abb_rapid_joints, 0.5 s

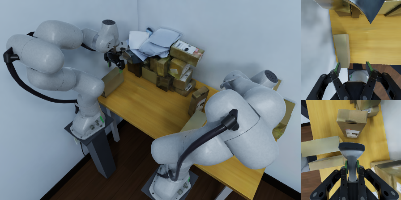R joints 52 -30 -67 -148 -9 134 -87, 428 -344 204, 7 36 -93, 99 -14 1, 32. L joints 10 -43 -2 -170 2 129 6, 292 360 208, 4 6 -100, 4 -100 -6, 88. Camera -408 -445 1113, 52 39 -76, 60 -80 0
T_ROB_R: MoveAbsJ [52.0,-29.7,-67.2,-147.6,-9.4,134.2,-87.0], vmax, fine, tool0;
T_ROB_R: g_MoveTo 31.7;
T_ROB_L: MoveAbsJ [10.4,-43.2,-2.0,-170.4,1.7,128.9,6.5], vmax, fine, tool0;
T_ROB_L: g_MoveTo 87.6;

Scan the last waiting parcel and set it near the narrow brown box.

T_ROB_R: g_MoveTo 0.2;
T_ROB_L: MoveAbsJ [35.9,-29.4,-19.9,-171.3,-11.6,143.2,24.7], vmax, fine, tool0;
